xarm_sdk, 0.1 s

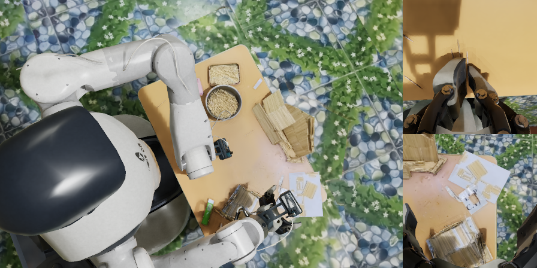R 453 -254 169, 79 10 -60, 13 -99 0, 126. L 245 -30 11, -1 0 -100, -1 -100 0, 0. Camera 227 -128 1431, 5 14 -99, 92 -38 0
right.set_servo_cartesian([453.1, -253.9, 168.6, 179.9, -53.2, 7.4])
right.set_gripper_position(850)
left.set_servo_cartesian([245.2, -30.5, 11.3, -179.9, 0.4, -0.5])
left.set_gripper_position(2)

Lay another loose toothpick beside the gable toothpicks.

left.set_servo_cartesian([247.3, -28.7, 11.2, -179.7, 0.1, -0.6])
left.set_gripper_position(0)
